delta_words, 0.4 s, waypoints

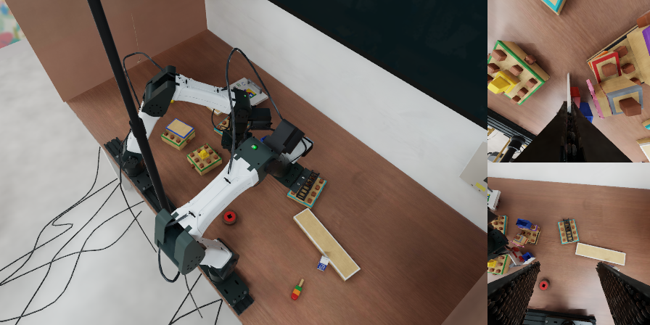R 130 784 540, 40 82 41, 71 0 -70, 82. L -31 987 756, -10 100 0, 99 10 -7, 4. Camera 1070, 0 81 59, 100 0 0

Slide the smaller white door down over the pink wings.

R left 32 down 75 away 50 tipaway 13 ccw 12 tipleft 21 open 1 L right 3 up 113 away 10 tipaway 1 ccw 10 tipright 4 close 4
